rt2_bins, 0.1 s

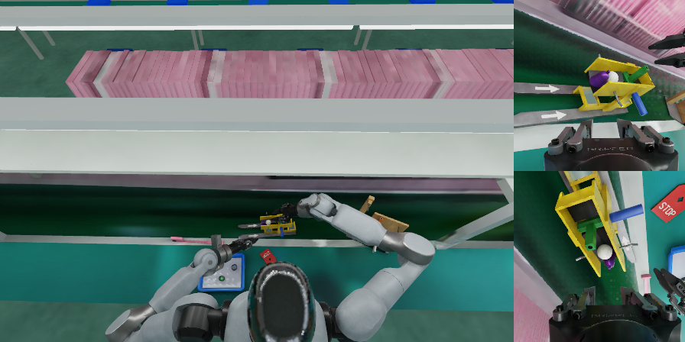R 478 -11 197, 17 64 -75, -97 24 -1, 34. L 390 80 120, 54 -65 -54, -26 -74 63, 33. Camera -81 37 1383, 57 3 -82, 2 -100 -2

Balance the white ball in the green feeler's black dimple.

0 128 130 130 127 129 124 170 129 137 127 132 125 121 169
